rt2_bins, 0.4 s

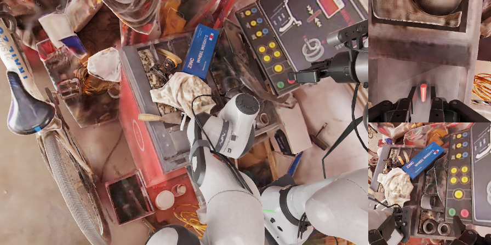R 353 -439 389, 48 0 -88, 1 -100 1, 88. L 338 -301 -3, 0 -11 -99, -100 -2 0, 24. Camera 218 148 924, 21 -35 -91, -44 -87 23

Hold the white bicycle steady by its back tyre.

0 128 128 128 128 128 128 0 128 128 128 128 128 128 187
